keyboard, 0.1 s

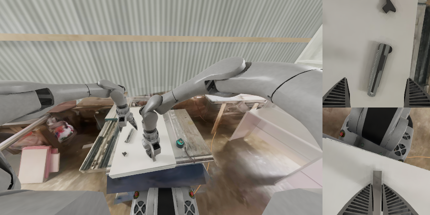R -58 597 339, 0 100 0, -90 0 -44, 18. L -256 548 515, -4 99 10, -98 -2 -18, 113. Base. Camera 674, 0 55 84, 100 0 0

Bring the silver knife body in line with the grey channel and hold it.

R> a3 s9 q1 x6 L> a1 f7 s1 k1 e2 x5
